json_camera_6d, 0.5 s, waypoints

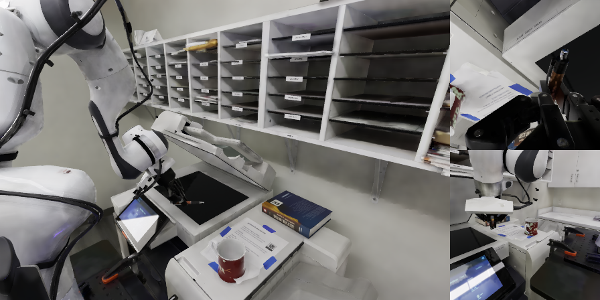R -163 209 880, 49 81 33, -5 -35 93, 14. Camera 616, -1 -94 -34
{"arm": {"position": [-0.163, 0.209, 0.880], "rotation": [-0.873, 0.469, 0.135, -0.045, -0.353, 0.934], "gripper": 0.014}}

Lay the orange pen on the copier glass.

{"arm": {"position": [-0.153, 0.227, 0.960], "rotation": [-0.840, 0.529, 0.121, -0.071, -0.329, 0.942], "gripper": 0.000}}
